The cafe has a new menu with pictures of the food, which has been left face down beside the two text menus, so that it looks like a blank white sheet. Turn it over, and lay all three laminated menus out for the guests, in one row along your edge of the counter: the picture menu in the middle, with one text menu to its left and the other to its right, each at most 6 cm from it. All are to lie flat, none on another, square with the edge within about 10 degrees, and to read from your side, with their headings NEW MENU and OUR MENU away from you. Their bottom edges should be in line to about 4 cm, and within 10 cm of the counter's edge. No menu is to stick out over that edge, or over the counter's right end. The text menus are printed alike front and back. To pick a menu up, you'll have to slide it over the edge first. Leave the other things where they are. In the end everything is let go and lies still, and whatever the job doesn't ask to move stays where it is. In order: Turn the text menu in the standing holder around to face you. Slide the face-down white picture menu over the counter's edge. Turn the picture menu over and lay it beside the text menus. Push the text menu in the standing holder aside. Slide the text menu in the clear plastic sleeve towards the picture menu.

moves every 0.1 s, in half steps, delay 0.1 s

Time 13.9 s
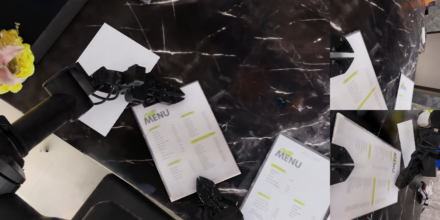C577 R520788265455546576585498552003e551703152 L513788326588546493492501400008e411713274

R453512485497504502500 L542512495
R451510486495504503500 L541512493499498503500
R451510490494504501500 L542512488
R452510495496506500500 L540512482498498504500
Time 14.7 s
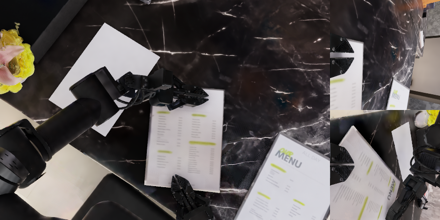C577 R504788267459546579588498547003e543706150 L529788324589546497496501400008e421715273

R460510511497506502500 L534514464498496504500
R461510513497508502500 L533514463e505502492
R465510515497508502500e464514506 L531514455497498502500e500502493
R466510517497508502500 L527514457498498504500
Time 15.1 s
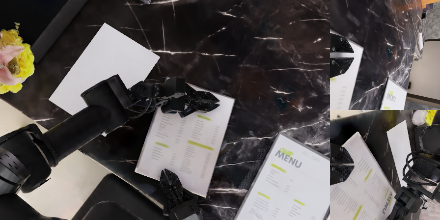C577 R496788271462546581590499543003e538708152 L537788320589546500500501400008e424716270

R476510515496508500500 L519514462
R484510512496506500500 L514514463498498504500
R490510506497504502500 L507514470
R492510503 L505514474e492498503
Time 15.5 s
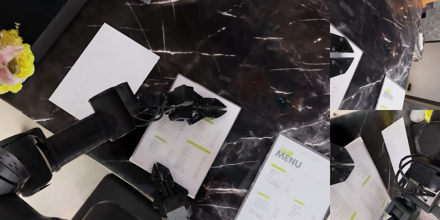C577 R491788276465546582592499539003e533710154 L542788315589546502502501400008e424716269

R499500498 L498506482e484496508
R501488494 L493496488
R515470502497506499509 L472482501498490504500
R528454515498510501509 L454468510498480501500
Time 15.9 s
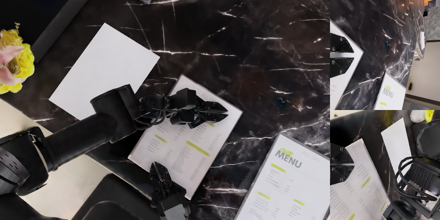C577 R491787276466548581592500539004e533710153 L541787313588548503503500400008e421716268

R541454528498512501523 L440464514498478501515
R549466533497514499519 L433468514498476504515e428490472
R548470531499514498514 L439470515498478504511e436488474
R551478536500514500524 L435480512498480504513
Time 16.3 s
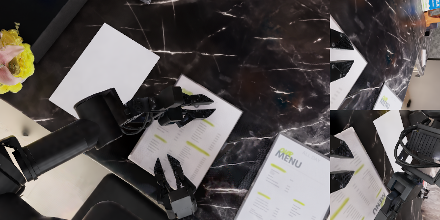C577 R498781280472550582595500532025e534709152 L530781317585550517520499402020e409715262

R556490541498516501521 L430488516497478502510
R561494545497518499515 L424492514498476504507
R540494529498512501506 L452496506498486504500
R535492525500508500516 L454500505497486502507
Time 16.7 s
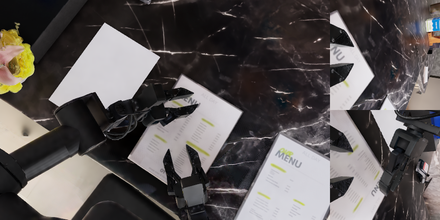C577 R507779287481552583597500523046e534711155 L517778321580553528534498406031e400713256

R539496528498510501515 L441500515498482501507
R546496532498512501511 L425504516497478502506
R531496523500508500500 L452502506497486502500
R525496517500508500510 L452500506498486501507
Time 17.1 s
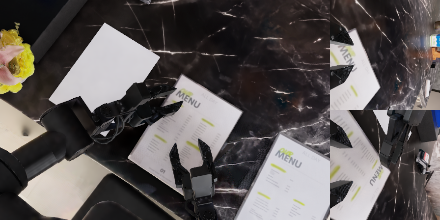C577 R514779291485554583598500518061e534712158 L506779324575555537545498411037e395710250

R524498516500508500509 L443496514498480501507
R528496518500508500507 L427502515498476504505
R520496513 L455500507498486501500
R511494507 L453502508497486502507
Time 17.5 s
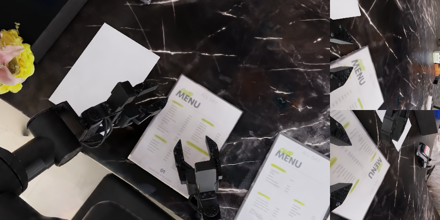C577 R517780294489555583599500514069e533713160 L495779327569557545556498417044e391708245

R507496503 L441500515497480502507
R506498501 L428500517498476504506
R504498502 L455500507498486501500
R504496502 L453500508498486501507
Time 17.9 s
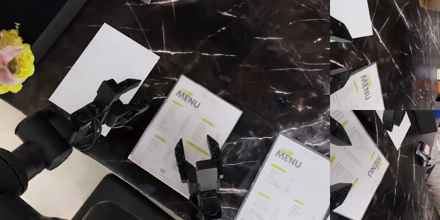C577 R518780294489555583599500513069e533713160 L482780330561559553567498426051e389706239

R504496502 L440500514498480501507
R503496501 L426502518498476504505
L454500510498486501500e482486494
L454498510498486501507e480486498
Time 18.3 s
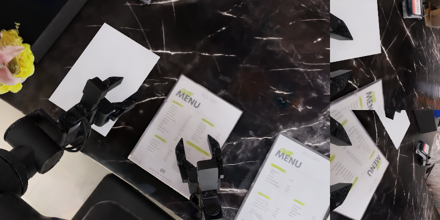C577 R518779294489554583599500513069e534713160 L472781332553561559575498434057e387704235

L440500514499482503507
L426502518498478504506
L454500510498486501500
L455502511499486503506
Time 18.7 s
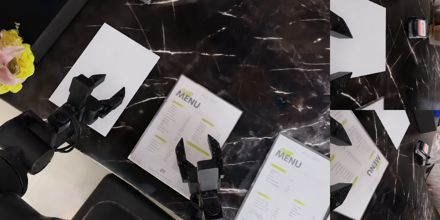C577 R518779294489554583599500513069e534713160 L461781335545563564582499443063e385702233

L447506514499482503506e489490497
L441508515499480503505e486490500
L462506507499490503500
L480518503
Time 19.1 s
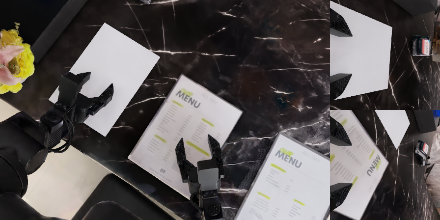C577 R519779294489554583599500513069e534713160 L451783338536564568588500453069e384701232

L490526504500498500500
L495530503
L500520504501498497500e500504514
L502516503e496502517
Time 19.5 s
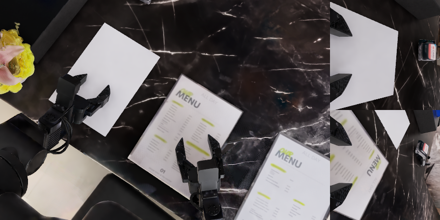C577 R519779294489554583599500513069e534713160 L448788338535565568589500455069e384701233

L502512503
L504510502
L504506502
L503508501
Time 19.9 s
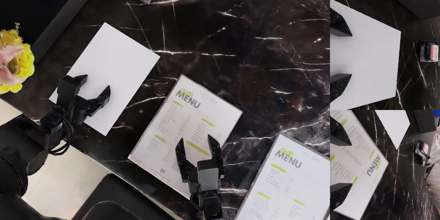C577 R519779294489554583599500513069e534713160 L448790338535564569589500455070e384702235

L501512497e496500512
L501518494e496500512
L500518493
L498518489
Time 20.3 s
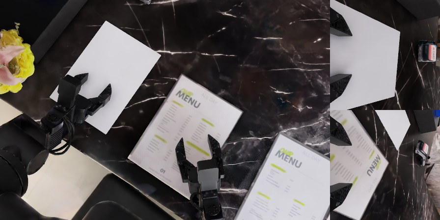C577 R519779294489554583599500513069e534713160 L449790340535562570589500455071e384702237

L497518488
L497516488
L496516486
L496516486
L496516486
L496516486
L496516486
L496516486
L496516486
L496516486
L496516486
L496516486
L494516480
L490516473
L486516455495502503500
L483518442495504503500
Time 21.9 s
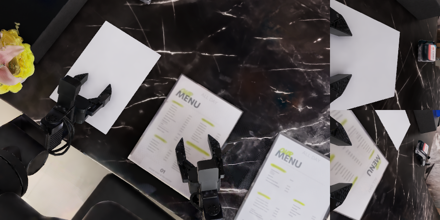C577 R519779294489554583599500513069e534713160 L448790338535562570589500454071e383701236

L481518439494506501500
L480518437494506501500
L480518437495504503500
L480518437495504503500
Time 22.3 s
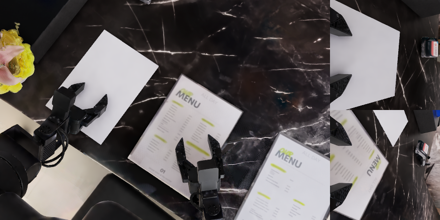C577 R519779294489554583599500513069e534713160 L446790331538562569588500452071e380698232

L480518437494504501500
L479518436494504501500
L479518436495504503500e481474484
L480518434495506503500e480474487
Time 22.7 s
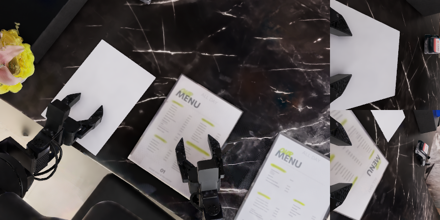C577 R519779294489554583599500513069e534713160 L444790323539562568586500450071e378694228

L480518437494506501500
L476518439494504501500
L475518438495504503500
L477518437495504503500
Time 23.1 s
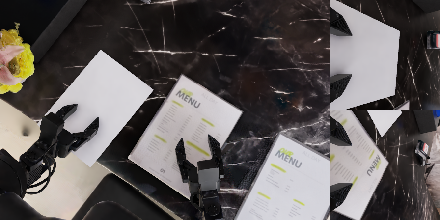C577 R519779294489554583599500513069e534713160 L441790314542562567584500446071e375689225

L481518446493504504500
L481518455493502504500
L486518462495502503500
L487518468494502501500
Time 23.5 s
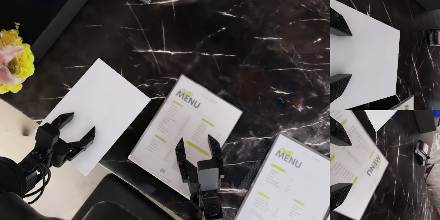C577 R519779294489554583599500513069e534713160 L439790308543562566583501445071e374686223

L489506474494502501500e486484504
L489492479495500503500e480478503
L488480477504504514495
L488466481517508523500
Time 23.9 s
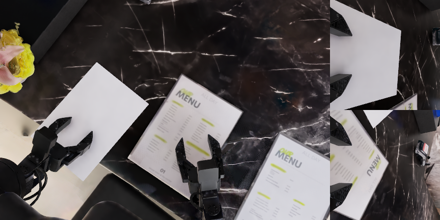C577 R519779294489554583599500513069e534713160 L437790305542564565583503444070e372684223

L488462477521510527493
L486466473520510528495
L484474467520510528494
L484478463522510528500
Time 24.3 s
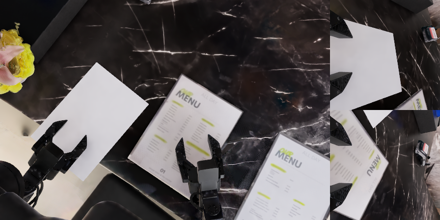C577 R519779294489554583599500513069e534713160 L434783301534561572576528441063e370678220

L481488455521510529500
L482494452520510528500
L479496452520510528500
L477502448520510528500
